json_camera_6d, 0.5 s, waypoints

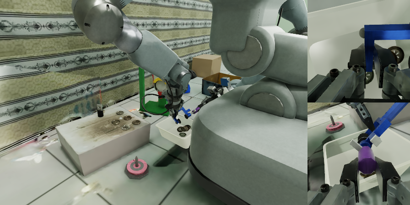R 229 39 947, -83 43 -35, -47 -21 86, 19. L 101 75 909, 5 65 75, 84 -44 32, 10. Camera 518, 0 -92 -40
{"right": {"position": [0.229, 0.039, 0.947], "rotation": [-0.296, -0.879, -0.373, -0.465, -0.208, 0.860], "gripper": 0.019}, "left": {"position": [0.101, 0.075, 0.909], "rotation": [-0.547, -0.613, 0.571, 0.836, -0.444, 0.324], "gripper": 0.010}}

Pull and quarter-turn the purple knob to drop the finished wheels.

{"right": {"position": [0.236, 0.038, 0.950], "rotation": [-0.431, -0.898, -0.089, -0.347, 0.074, 0.935], "gripper": 0.000}, "left": {"position": [0.093, 0.080, 0.906], "rotation": [-0.547, -0.612, 0.571, 0.836, -0.429, 0.342], "gripper": 0.000}}
